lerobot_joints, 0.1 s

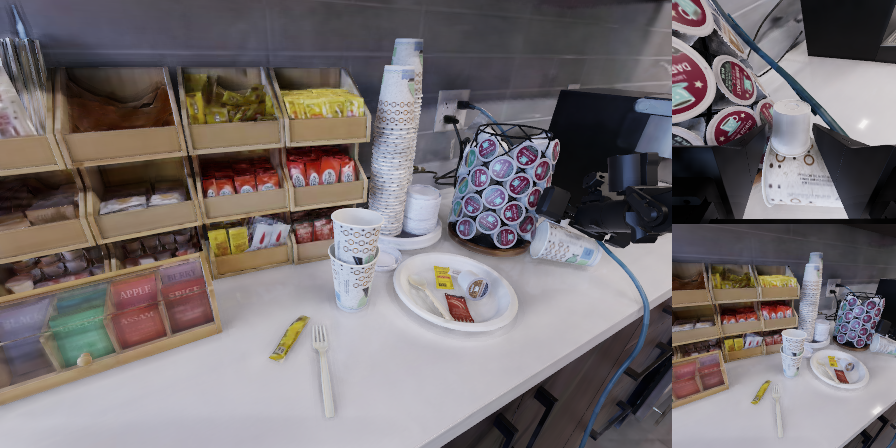R joints -22 106 56 21 4 24, 468 -198 94, 79 -39 -48, -57 -76 -33, 52. Camera 99 537 417, 80 -38 -47, -43 -90 2
{"j1.pos": -21.8, "j2.pos": 106.1, "j3.pos": 56.4, "j4.pos": 21.3, "j5.pos": 3.8, "j6.pos": 24.0, "grip.pos": 60}

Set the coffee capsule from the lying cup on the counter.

{"j1.pos": -21.9, "j2.pos": 106.9, "j3.pos": 56.7, "j4.pos": 21.8, "j5.pos": 3.5, "j6.pos": 24.0, "grip.pos": 60}
